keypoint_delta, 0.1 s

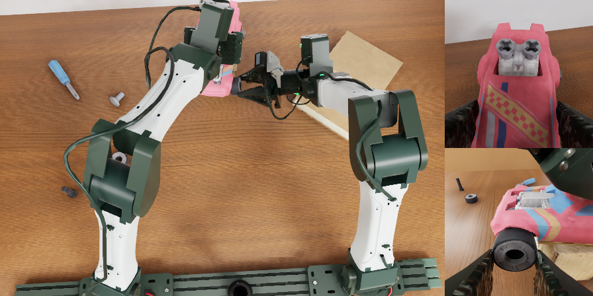R 39 786 435, -96 26 6, 7 1 100, 43. L -24 736 531, 8 69 72, 99 1 -12, 80. Camera 886, -1 94 33, 100 1 0

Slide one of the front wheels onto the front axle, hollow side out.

R497501499502504513502505492 L504510498491505498503505494
